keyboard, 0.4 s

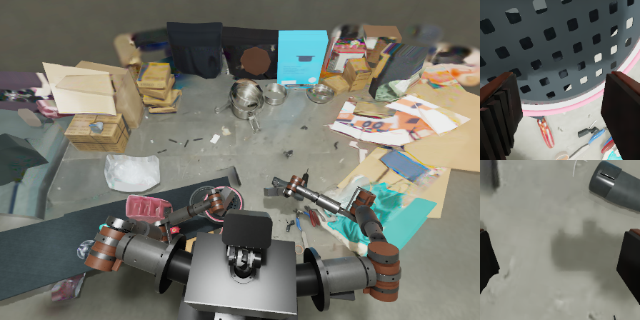R 225 1338 714, -14 85 51, 99 9 13, 71. L -41 1303 598, 21 95 22, 51 -30 81, 45. Camera 1540, 2 82 57, 100 -2 0

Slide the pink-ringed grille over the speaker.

R> d20 f6 s1 i1 e3 l1 L> d13 f2 w1 k2 q3 j1 x1
